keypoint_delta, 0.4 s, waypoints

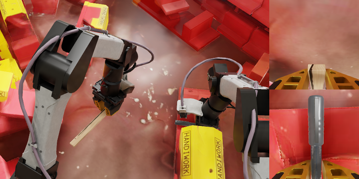R 208 905 495, -24 97 1, 14 2 99, 12. L -94 847 517, -19 95 -23, 78 1 -63, 18. Camera 945, 0 82 58, 100 0 0

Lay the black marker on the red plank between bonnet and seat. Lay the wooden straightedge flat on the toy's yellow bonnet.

R499491501499500488503499523 L515485494490500508512500488
